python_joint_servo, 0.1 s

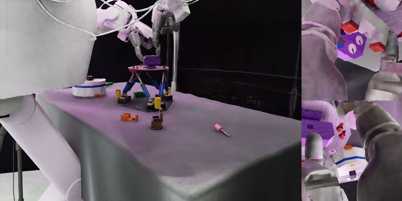R joints 105 -64 -8 115 -104 27 18, 384 -119 252, -4 6 -100, -72 -70 -2, 28, tips -50 -78 196, -47 -113 195, -27 -78 95, -8 -80 90, 11 -87 79. L joints 64 -38 27 108 -104 39 -22, 427 -2 195, -5 -19 -98, 94 -34 1, 39, tips -53 71 195, -53 123 196, -30 81 94, -8 84 90, 10 90 79. Camera -225 -891 267, 58 78 -22, 80 -60 0
right.servo_j([1.826, -1.116, -0.145, 2.000, -1.820, 0.466, 0.317])
right.gripper.move(0.028)
right.move_thumb(-0.050, -0.078, 0.196)
right.move_index(-0.047, -0.113, 0.195)
right.move_middle(-0.027, -0.078, 0.095)
right.move_ring(-0.008, -0.080, 0.090)
right.move_little(0.011, -0.087, 0.079)
left.servo_j([1.116, -0.663, 0.467, 1.889, -1.818, 0.677, -0.393])
left.gripper.move(0.039)
left.move_thumb(-0.053, 0.071, 0.195)
left.move_index(-0.053, 0.123, 0.196)
left.move_middle(-0.030, 0.081, 0.094)
left.move_ring(-0.008, 0.084, 0.090)
left.move_little(0.010, 0.090, 0.079)

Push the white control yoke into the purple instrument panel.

right.gripper.move(0.031)
right.move_thumb(-0.050, -0.079, 0.196)
left.servo_j([1.119, -0.651, 0.463, 1.888, -1.817, 0.683, -0.402])
left.gripper.move(0.000)
